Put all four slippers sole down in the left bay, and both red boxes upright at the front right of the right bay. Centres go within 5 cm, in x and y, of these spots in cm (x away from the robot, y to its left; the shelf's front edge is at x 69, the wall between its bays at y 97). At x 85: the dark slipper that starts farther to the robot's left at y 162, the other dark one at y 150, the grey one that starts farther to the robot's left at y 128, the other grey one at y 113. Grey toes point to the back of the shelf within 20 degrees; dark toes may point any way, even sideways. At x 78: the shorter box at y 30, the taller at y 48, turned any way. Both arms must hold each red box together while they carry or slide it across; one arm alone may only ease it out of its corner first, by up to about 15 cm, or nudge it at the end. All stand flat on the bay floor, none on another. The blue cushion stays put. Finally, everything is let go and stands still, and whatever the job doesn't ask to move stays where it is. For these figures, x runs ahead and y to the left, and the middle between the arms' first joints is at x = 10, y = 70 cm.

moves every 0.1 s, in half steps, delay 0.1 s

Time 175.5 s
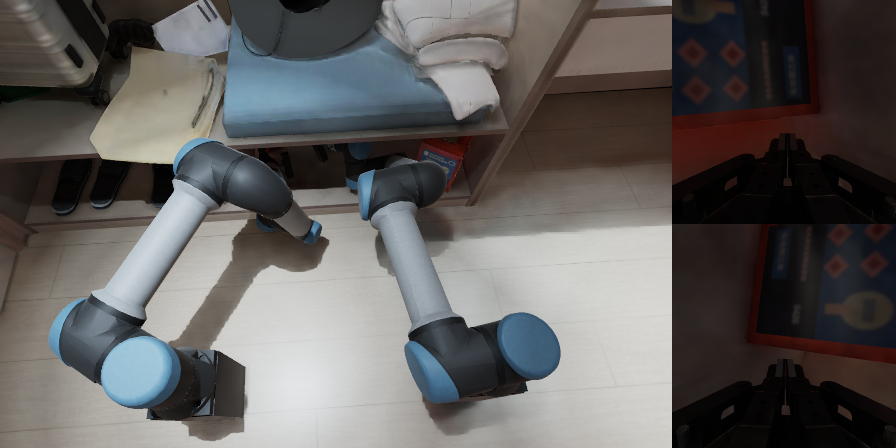C563 R469778497434542562469409529001 L429779474471542586514591460001

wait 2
R493502505 L499500508
R489502513 L496500516
R484502517 L494500521
R484500515 L494500520
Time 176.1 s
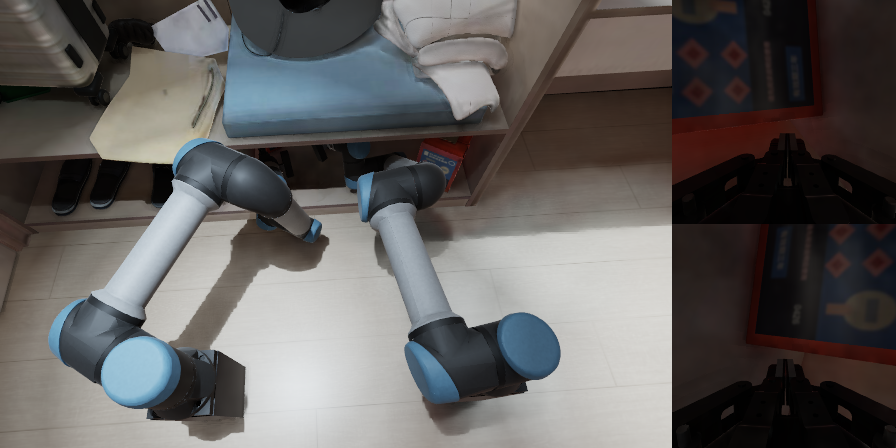C563 R468779499434543562469409529001 L428779476471542586514591460001

R485500511 L496500518
R485500511 L496500516
R487500511 L496502516500498500499
R487500509 L497502514
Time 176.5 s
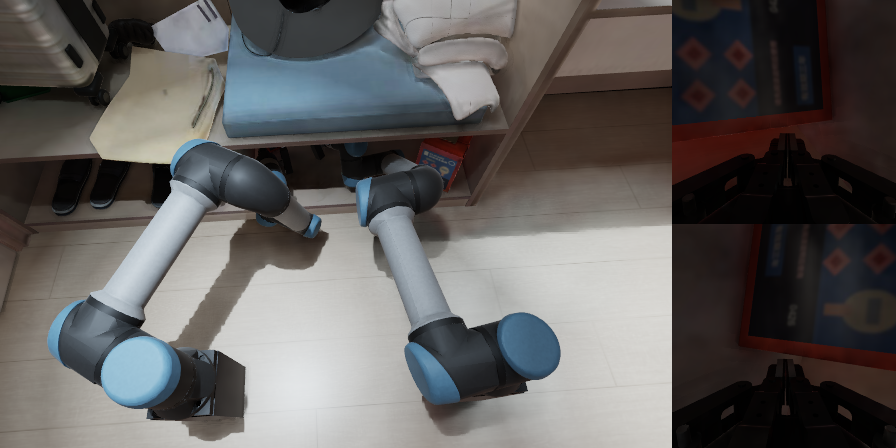C563 R465779501434543562469409529001 L428779479470542586514591460001

R489500507 L497502512
R489498507 L497500510
R489498507 L497502508
R489498505 L497502508
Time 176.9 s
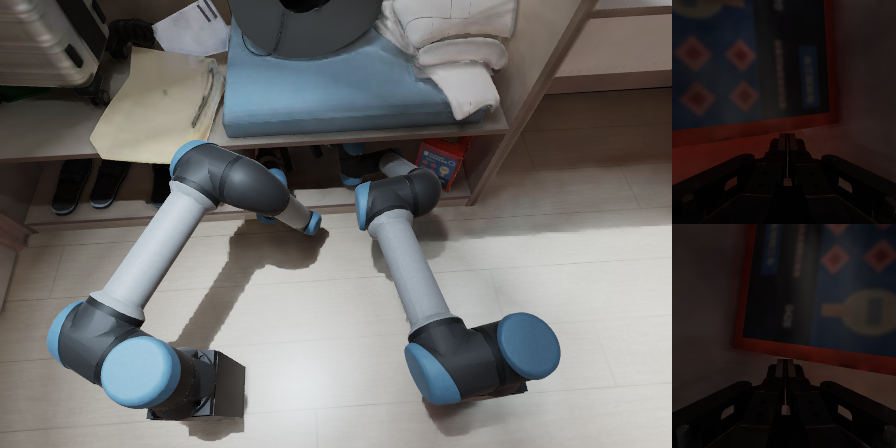C563 R464779502434543562469409529001 L427779481470542586514591461001

R491500505 L497502508
R491500505 L497500508
R491500505 L499500506
R492498503 L499502506498498500499
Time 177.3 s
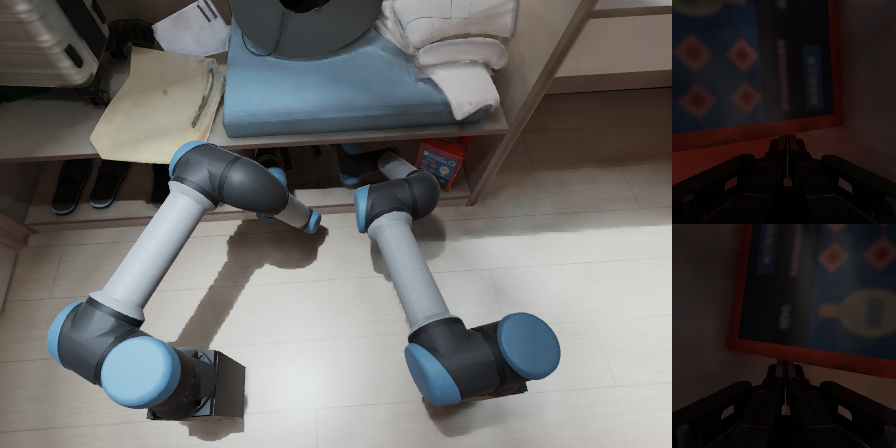C563 R463779503434543562469409529001 L427779483470542586514591461001

R494498503 L500502504
R496498502
R494500499 L502498502
R492500497 L504498504
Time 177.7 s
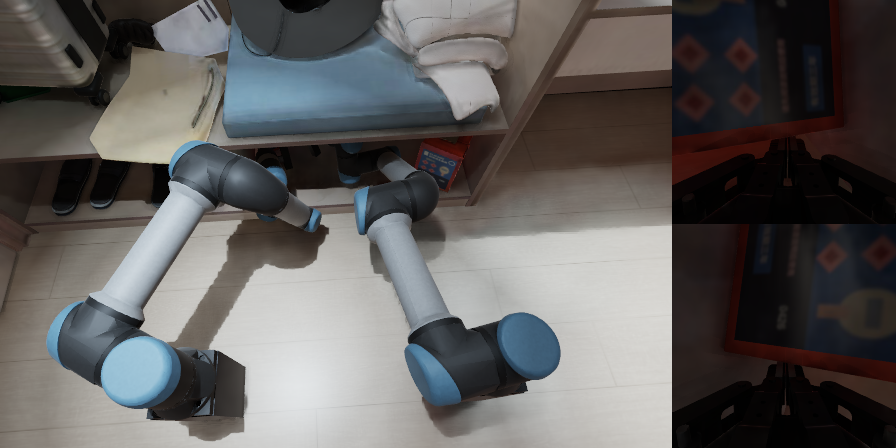C563 R463779504434543562469410529001 L427779483469543585515590460001

R492498497 L504498504
R492498497 L506498503
R492498497 L506500503
R490496497 L508500503
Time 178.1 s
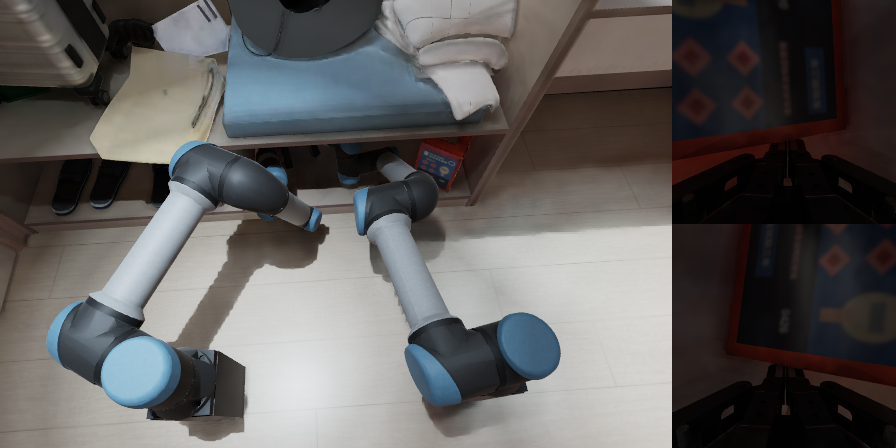C563 R462779503434543562469410529001 L427779484469543585515591460001

R490496497 L508500503
R490496497 L508500503
R490496497 L506500501
R490496497 L506500501
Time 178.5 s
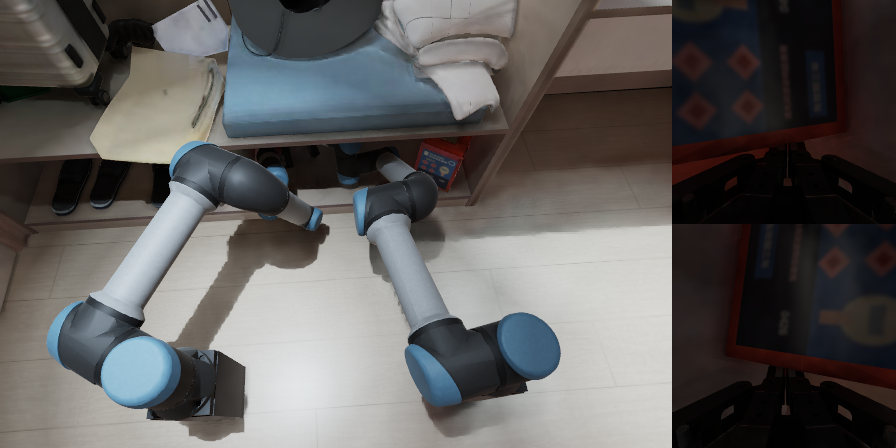C563 R462779503435543562469410529001 L427779484469543585515591460001

R490496497 L506500501
R492496497 L506500501
R492496495 L504500500
R492496495 L504500498
R492496497 L504500498
R492496497 L504500500
R492496497 L504500500
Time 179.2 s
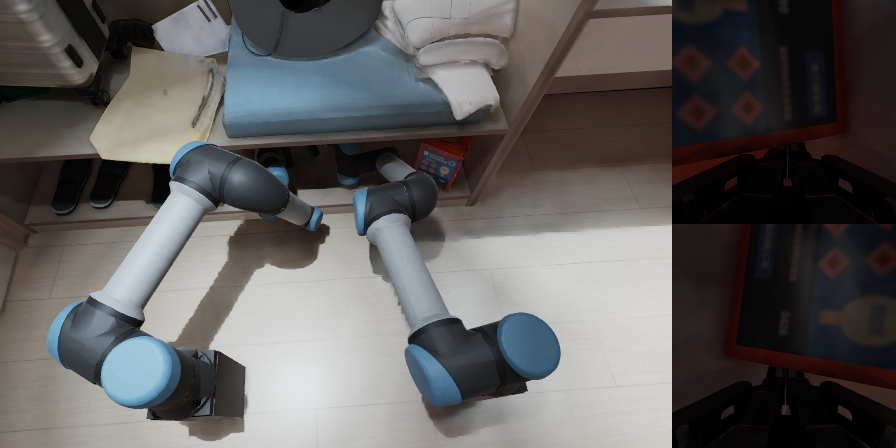C563 R462779503435543563469410530001 L428779484469542585515591460001

R492496497
R492496497
R492496497
R492496497
R492496497
R499496488 L511500491
R506496479 L518500482
R513494471 L524500476
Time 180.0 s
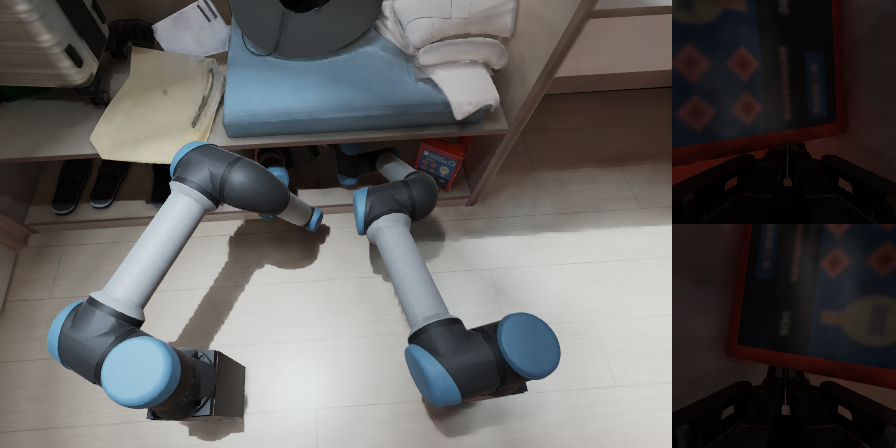C563 R463780502435543563469410530001 L429779483469543585515591460001

R513492473 L526498477500504500499
R513490473502500500499 L526496478
R513490475 L526494477
R515490475 L526494478
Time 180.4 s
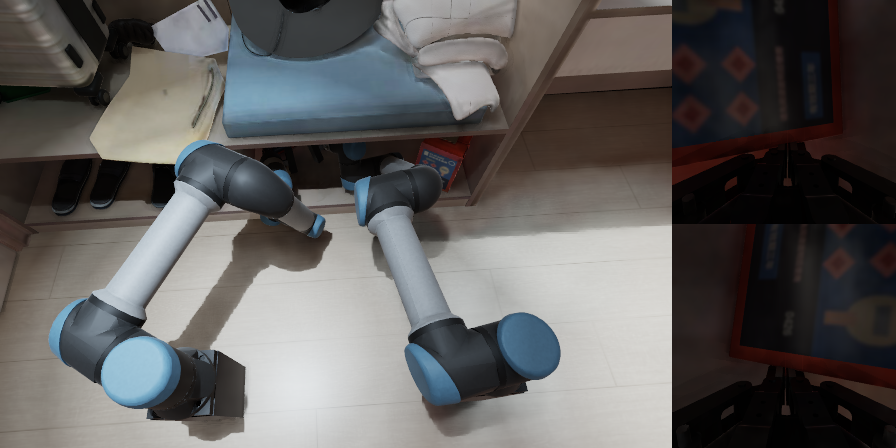C563 R466780497435543563469410530001 L432780478469543585514590460001

R512490479500500502499 L526492480
R512488477500502502499 L524492482502504500499
R512488477502504500499 L524492482502506500499
R515488475502504500499 L524492482502506498499
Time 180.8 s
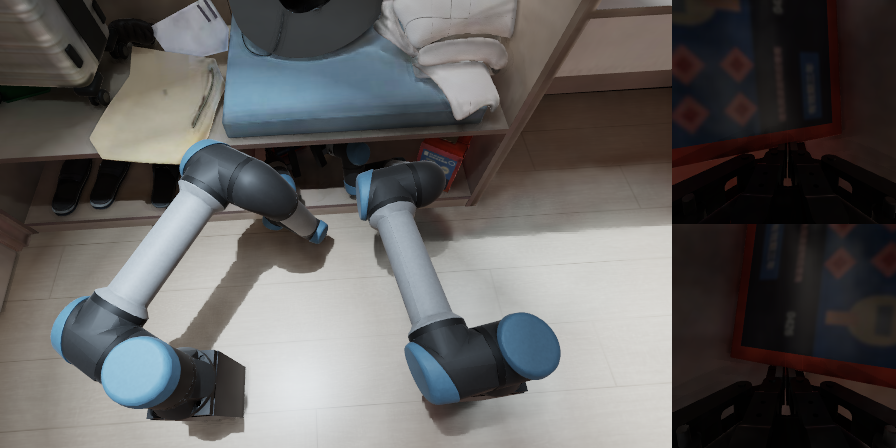C563 R470780492436543564470410531001 L435780475471542586513591460001

R515488475502504500499 L526492482500506498499
R515486475500504502499 L526492482500506498499
R515486475502506500499 L526492482500506500499
R514486477 L524492484502506500499
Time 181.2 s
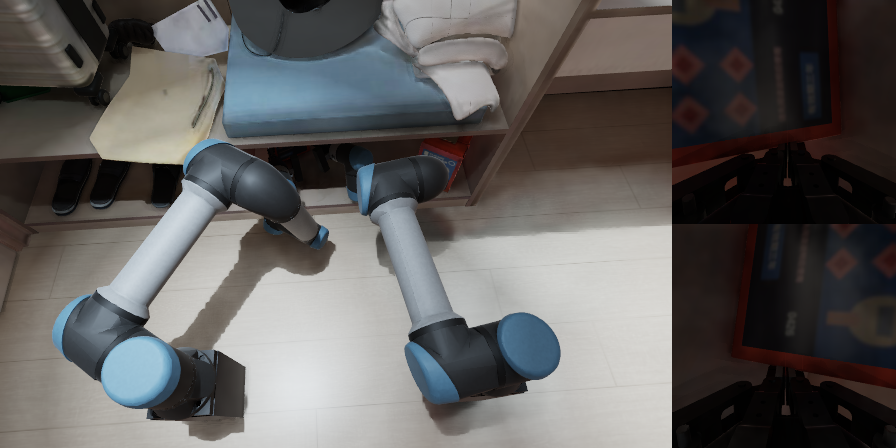C563 R473781487438543566471410532001 L438780471473543586512590459001

R510486483 L519490488
R510486483502502502499 L519490488500506498499
R510486481502504502499 L521492486500506498499
R514486477502506500499 L526492484500508498499
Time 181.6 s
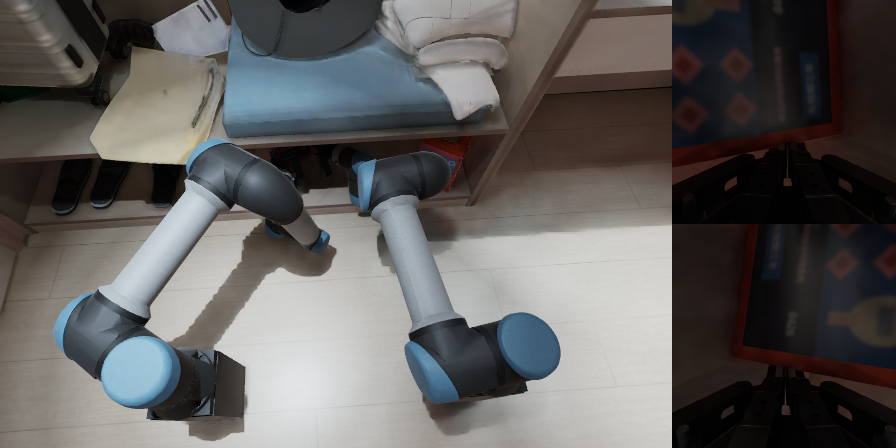C563 R476781484440543568472410532001 L441780468476543587511590458001

R516486478500506500499 L526492484502506500499
R516486478 L526492484502506500499
R514486477502504502499 L526490484502506498499
R514486477502504500499 L526492482500508498499
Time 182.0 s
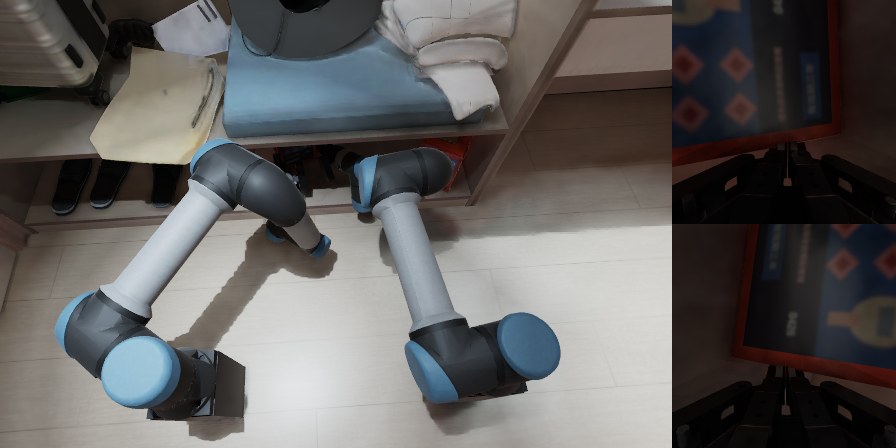C563 R480781479443543570473410533001 L444780465478542588509591459001

R510486483 L521492488500506498499
R512484483502504500499 L521492488500506500499
R512484483 L523492488502506500499
R516484479502506502499 L528492485502508500499
